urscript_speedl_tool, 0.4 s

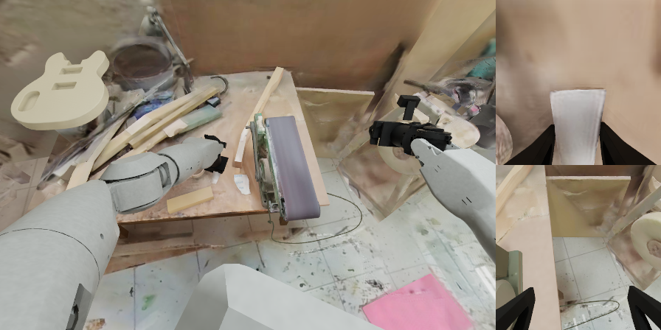R 417 574 485, 5 65 76, 100 1 -7, 78. L -139 956 567, 1 100 7, 97 1 -25, 38. Base. Head 24 58. Camera 968, 0 85 53, 100 0 0

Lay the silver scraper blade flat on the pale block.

speedl(in_tool([0.000, 0.000, 0.000, 0.00, 0.00, 0.00]), a=5) # right
rq_move(29) # right
speedl(in_tool([-0.001, 0.038, -0.036, -0.03, -0.01, 0.02]), a=5) # left
rq_move(160) # left
set_base([0.000, 0.000, 0.000])
set_head([0.00, 0.00])
